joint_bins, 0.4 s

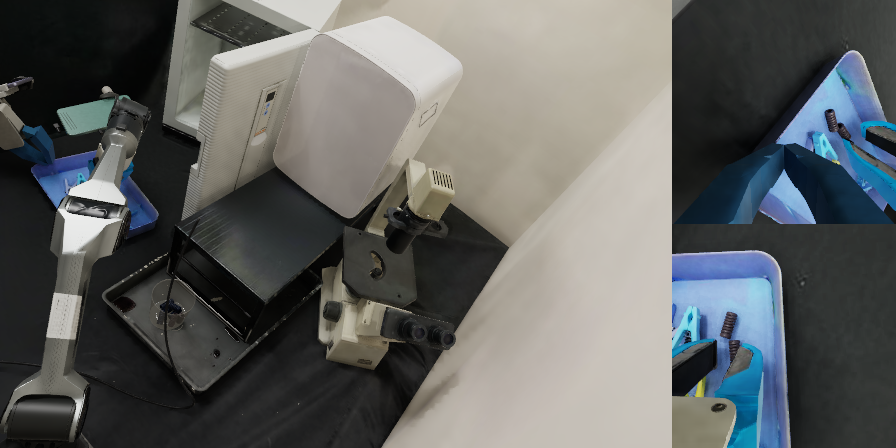R joints 44 141 -138 15 67 99, 401 169 32, 9 40 -91, 97 -23 0, 23. L joints 29 87 -48 -43 55 146, 329 276 47, 46 -37 -81, 53 -61 59, 0. Camera -109 -565 900, 71 23 -67, 57 -75 35

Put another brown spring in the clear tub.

127 125 149 130 111 122 39 129 128 128 128 128 129 0
